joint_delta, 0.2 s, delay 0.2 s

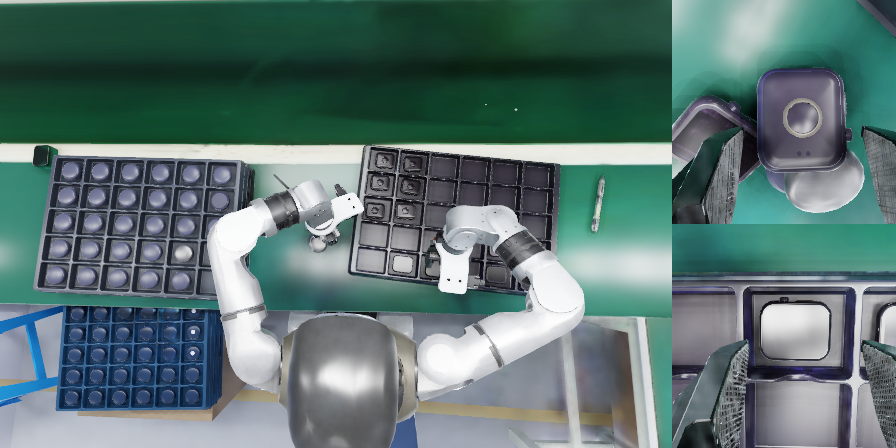R joints -78 -78 88 -2 6 -57 78, 157 -194 77, -39 1 -92, 10 99 -3, 47. L joints -98 35 -95 10 -107 72 2, 232 52 34, -12 -6 -99, -85 -51 14, 50. Camera 141 -2 838, 13 5 -99, 2 -100 -4

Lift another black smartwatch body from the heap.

R476497537499491500473499 L526502539505516526518481
